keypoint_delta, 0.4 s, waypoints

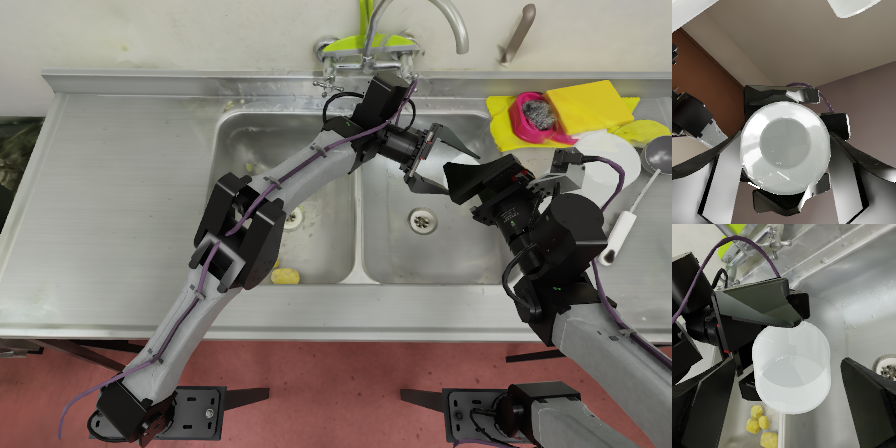R 219 534 310, -19 19 96, 76 65 2, 87. L 213 549 324, 92 20 -34, 38 -63 67, 65. Camera 864, 0 92 39, 100 0 0

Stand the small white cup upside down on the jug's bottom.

R500502501503498501502499500 L500499500498505496501498502
